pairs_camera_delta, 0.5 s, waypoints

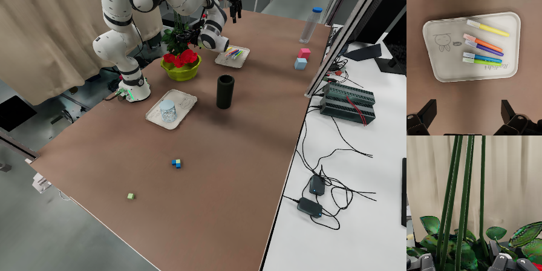R -161 -655 1088, -84 -42 35, 55 -67 50, 65. L 239 -807 1188, 25 66 71, 48 -72 50, 88. Camera 765, -2 -58 -81

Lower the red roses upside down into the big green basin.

R: position x=+1 y=+10 z=+25 rotation rx=+0.2 ry=+0.7 rz=+0.7 grip=-39 | L: position x=+0 y=+0 z=+0 rotation rx=-0.1 ry=+0.1 rz=-0.1 grip=+1
